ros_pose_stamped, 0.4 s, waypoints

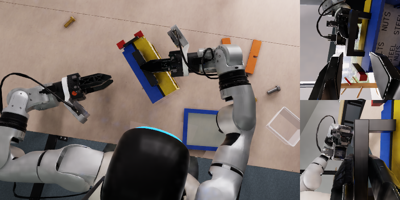R 262 84 175, -34 92 -17, 26 -8 -96, 16. L 204 163 171, 53 -85 -1, -2 0 -100, 34. Camera 56 7 920, 17 6 -98, 30 -95 0
right_pose: {position: {x: 0.2618, y: 0.0844, z: 0.1747}, orientation: {x: -0.733, y: -0.216, z: 0.046, w: 0.644}}
right_gripper: {position: 0.0161}
left_pose: {position: {x: 0.2039, y: 0.1633, z: 0.1705}, orientation: {x: -0.204, y: 0.682, z: -0.677, w: 0.188}}
left_gripper: {position: 0.0336}

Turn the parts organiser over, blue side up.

right_pose: {position: {x: 0.2535, y: 0.0957, z: 0.1807}, orientation: {x: -0.702, y: -0.101, z: 0.113, w: 0.696}}
right_gripper: {position: 0.0000}
left_pose: {position: {x: 0.2040, y: 0.1632, z: 0.1706}, orientation: {x: -0.203, y: 0.682, z: -0.677, w: 0.188}}
left_gripper: {position: 0.0340}
